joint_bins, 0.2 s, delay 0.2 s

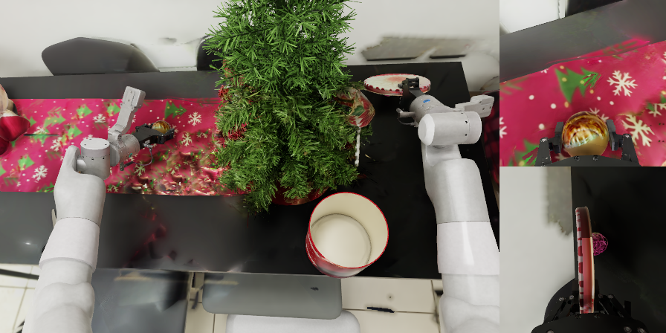R joints 34 14 -7 -67 106 1 -48, 682 -285 116, 78 2 -62, -62 -2 -78, 15. L joints -41 33 30 -42 -25 24 -30, 642 359 28, 69 -25 -68, -34 -94 0, 53. Camera 156 -2 856, 40 11 -91, 3 -99 -11

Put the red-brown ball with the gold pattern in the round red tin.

106 127 137 100 126 129 120 0 128 128 128 128 128 128 128 162
